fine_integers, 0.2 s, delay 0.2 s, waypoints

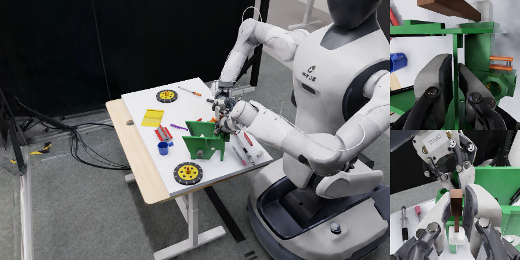R 314 -257 162, 48 87 8, 88 -48 -1, 11. L 355 -209 120, 11 -64 -76, -76 44 -48, 4. Camera 880 695 971, -32 -71 -63, -91 41 0
31359,-25736,16246,-14952,-8677,-16138,1136,35543,-20876,12009,12162,-24951,9919,374

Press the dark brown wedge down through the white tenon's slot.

31520,-25612,14145,-14981,-8668,-16138,0,35512,-20933,12040,12143,-24956,9906,0
